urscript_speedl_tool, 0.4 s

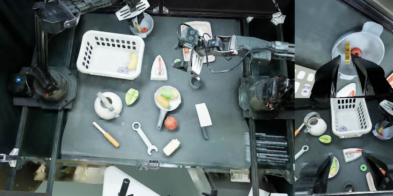R 97 741 353, -74 65 16, 21 0 98, 59. L -57 946 620, 7 100 3, 89 -8 45, 21. Camera 1003, 0 97 26, 100 0 0

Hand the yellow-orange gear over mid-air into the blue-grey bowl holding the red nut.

speedl(in_tool([0.000, 0.000, 0.000, 0.00, 0.00, 0.00]), a=5) # right
rq_move(0) # right
speedl(in_tool([-0.001, -0.044, -0.184, 0.01, 0.00, 0.01]), a=5) # left
rq_move(109) # left
